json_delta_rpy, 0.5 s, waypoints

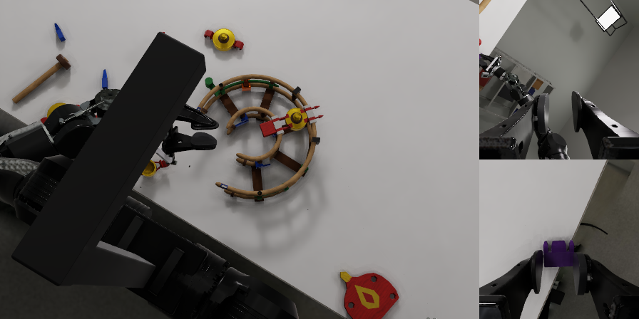R 97 -516 14, 6 -18 -98, -92 -40 2, 37. L 222 67 244, 29 -94 18, 57 32 76, 29. Camera 38 -107 1193, 18 11 -98, 53 -85 0

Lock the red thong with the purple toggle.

{"right": {"position": {"x": 1.6, "y": 1.7, "z": 26.4}, "rotation": {"roll": 0.8, "pitch": -0.1, "yaw": 0.0}, "grip": 0.00}, "left": {"position": {"x": 5.3, "y": -13.8, "z": 3.5}, "rotation": {"roll": -0.1, "pitch": 0.0, "yaw": 0.0}, "grip": 0.34}}
